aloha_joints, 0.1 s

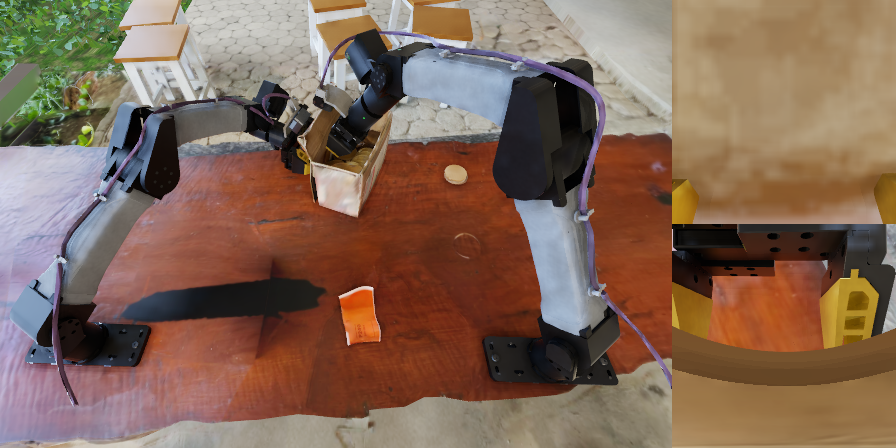R joints 35 134 119 -45 -20 -29, 436 -31 100, 19 54 -82, 94 -35 -1, 49. L joints -26 159 134 -34 80 59, 433 3 63, -36 -92 -16, -93 36 1, 81. Camera -91 -58 552, 55 4 -84, 4 -100 -2
[-0.461, 2.784, 2.333, -0.596, 1.393, 1.032, 0.87, 0.604, 2.334, 2.075, -0.794, -0.343, -0.510, 0.53]

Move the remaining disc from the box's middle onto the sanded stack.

[-0.461, 2.784, 2.333, -0.597, 1.393, 1.032, 0.88, 0.600, 2.308, 2.079, -0.828, -0.336, -0.513, 0.51]
